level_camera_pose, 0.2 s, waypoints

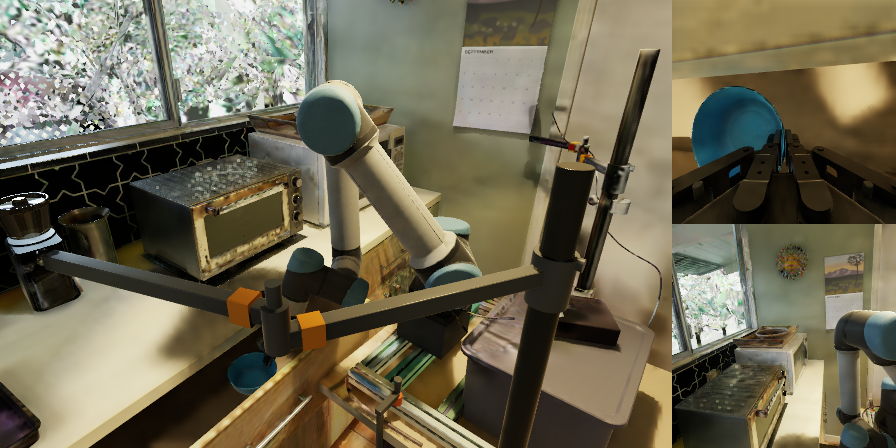R -165 724 766, -35 93 -10, 58 29 76, 4. Camera 642, 0 42 91, 100 0 0
R459681441465593490558529576004

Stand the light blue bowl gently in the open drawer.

R458685442465593490558530576000
